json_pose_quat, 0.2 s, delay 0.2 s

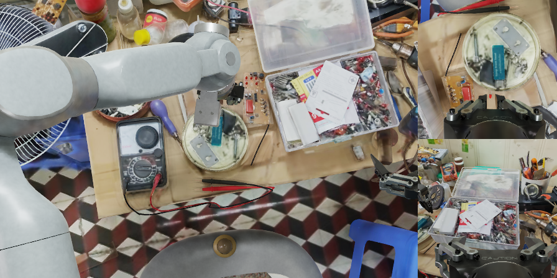R 296 -331 215, 77 21 -60, 26 -97 -1, 101. L 451 -37 73, 2 -13 -99, 25 96 -13, 15. Camera 168 34 1165, 19 -2 -98, -12 -99 0
{"right": {"position": [0.296, -0.331, 0.215], "rotation": [0.063, -0.887, -0.113, -0.442], "gripper": 0.101}, "left": {"position": [0.451, -0.037, 0.073], "rotation": [0.017, 0.123, 0.990, -0.065], "gripper": 0.015}}

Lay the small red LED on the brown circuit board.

{"left": {"position": [0.460, -0.040, 0.067], "rotation": [0.017, 0.127, 0.990, -0.066]}}
